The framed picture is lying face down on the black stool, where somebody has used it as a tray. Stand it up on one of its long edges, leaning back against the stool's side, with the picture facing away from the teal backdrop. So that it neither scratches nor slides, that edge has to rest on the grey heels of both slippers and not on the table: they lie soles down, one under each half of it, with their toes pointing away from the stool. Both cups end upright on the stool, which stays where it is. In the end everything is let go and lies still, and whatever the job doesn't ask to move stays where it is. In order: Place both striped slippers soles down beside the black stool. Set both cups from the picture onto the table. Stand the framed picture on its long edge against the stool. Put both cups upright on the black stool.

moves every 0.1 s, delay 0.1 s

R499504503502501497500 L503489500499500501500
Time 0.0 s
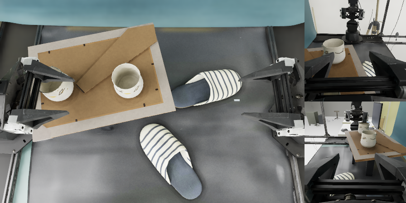C573 R543599280400499502502496600066 L458601281600504498498495400065

R498508506504503495500 L505478499
R498511509505504493500 L513476497492501505500
R497511512505505492500 L519480495487501508500
R497511514505505491495 L522490493483501511493
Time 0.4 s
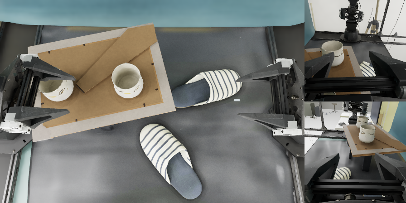C573 R543604281400508505504488599066 L461597280599511497499486401065

R496509515505505491495 L523494493482500512493
R496508514506504491495 L523496493482499512492
R496508514506504491500 L524497493483498512500
R496508513506503490500 L524495492483497512494
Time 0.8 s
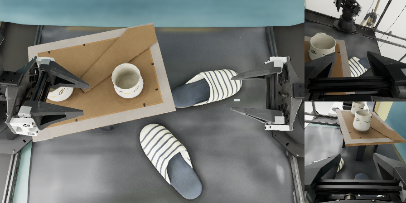C573 R542609285402519510506482598060 L468598278597525494503466406056

R496508514506503490500 L525493493484496511500
R496507514505503490500 L525493493486495511495
R496507514505503490500 L525493493487495510500
R496507514505502490495 L525493493487495510495
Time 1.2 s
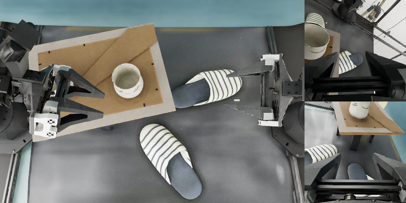C573 R541615289406532514505474596060 L476599275591540493516447417050

R496507514505502490495 L525494493486495511500
R496507514504502490495 L524496492485493511495
R496507514503502490500 L523497492485492511500
R495507514502501490500 L522500490486493512495
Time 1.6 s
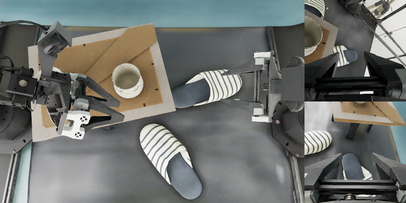C573 R540621293413547518501466594054 L485602272583555491535436432044

R495507514502501489500 L522500491487492512500
R495506514501501490500 L521502490487491512495
R496507513501501489500 L520502489487491511500
R495507513500500490494 L519504488488490511500
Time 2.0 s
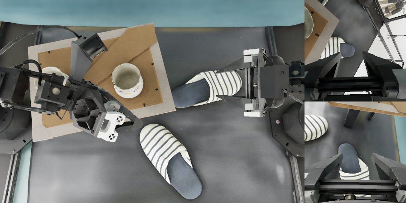C573 R540626297421558519495463593054 L491606269574566490552434447039

R495507514501500490494 L518506488489490512500
R495507515500500490495 L516508487490489512500
R495507514500499489500 L515509488491489513500
R495507514499499489500 L514510486492489513495
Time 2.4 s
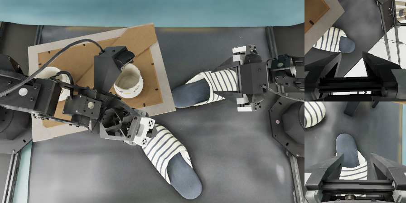C573 R539632301432571518486464592047 L498613263560579490573440468038

R495507514499499490500 L513511487492488513495
R495507514498498490500 L511512486493487513500
R495507514498498490500 L509513485494487513500
R495508514497498490494 L507514484495487513500
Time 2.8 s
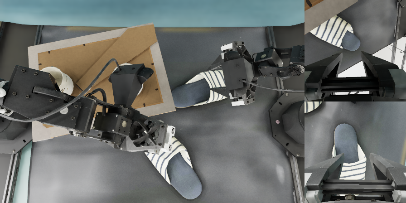C573 R538637305442580515478467592047 L501621259547588491586452484034

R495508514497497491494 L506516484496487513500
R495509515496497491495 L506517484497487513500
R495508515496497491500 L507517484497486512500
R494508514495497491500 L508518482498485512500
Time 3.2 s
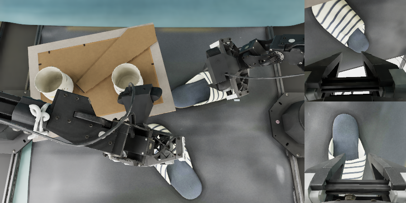C573 R537644309456589508467476591040 L503633252528596494596473504034

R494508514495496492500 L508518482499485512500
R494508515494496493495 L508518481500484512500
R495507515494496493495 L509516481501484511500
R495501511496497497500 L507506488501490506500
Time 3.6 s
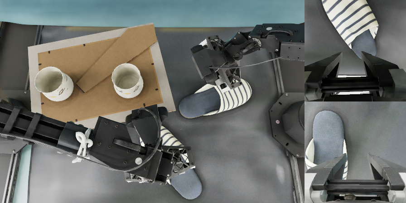C573 R536650313467594498459487590036 L506645245510599499596490525034

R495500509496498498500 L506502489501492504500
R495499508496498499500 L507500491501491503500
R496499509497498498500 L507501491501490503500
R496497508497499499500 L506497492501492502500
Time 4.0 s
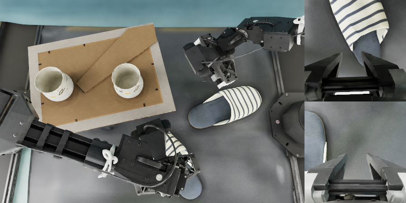C573 R536654315473596492455494589036 L507652241502600502593498536034

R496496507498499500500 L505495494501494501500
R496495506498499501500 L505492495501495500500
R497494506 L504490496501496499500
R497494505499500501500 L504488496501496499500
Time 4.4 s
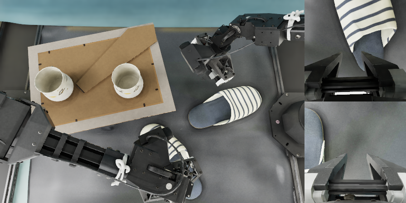C573 R535656317475596489452498588036 L508656239498600504591501542034

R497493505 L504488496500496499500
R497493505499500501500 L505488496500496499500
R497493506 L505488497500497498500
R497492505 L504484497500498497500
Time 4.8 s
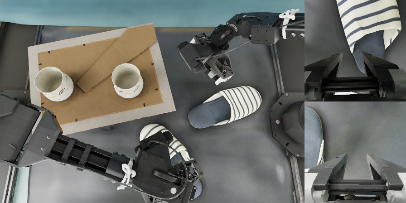C573 R535657317477596487451500587036 L509658238495600505589502546034

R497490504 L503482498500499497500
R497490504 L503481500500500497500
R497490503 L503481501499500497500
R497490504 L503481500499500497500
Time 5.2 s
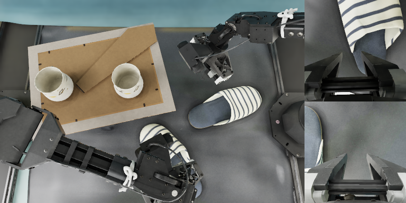C573 R535657317477596487451500587036 L509659237495600505588502547034

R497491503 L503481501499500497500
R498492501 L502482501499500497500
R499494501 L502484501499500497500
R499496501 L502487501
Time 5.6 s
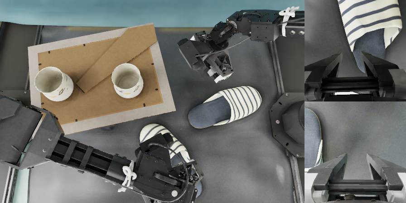C573 R535655318476596487452499588036 L509656237496600505588501547034

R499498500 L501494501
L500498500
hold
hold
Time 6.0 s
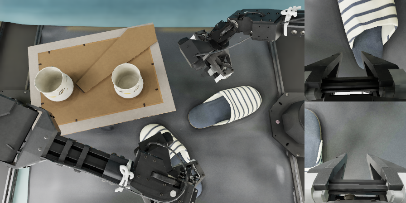C573 R534655318475596488452499588036 L509654237497600504588500547034

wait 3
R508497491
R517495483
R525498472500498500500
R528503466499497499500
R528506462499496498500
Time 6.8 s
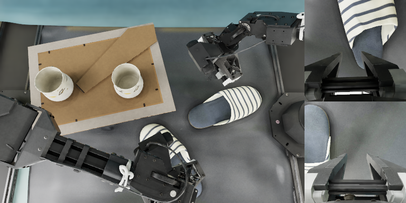C573 R541652312474596488451497587036 L509654237497600504588500547034

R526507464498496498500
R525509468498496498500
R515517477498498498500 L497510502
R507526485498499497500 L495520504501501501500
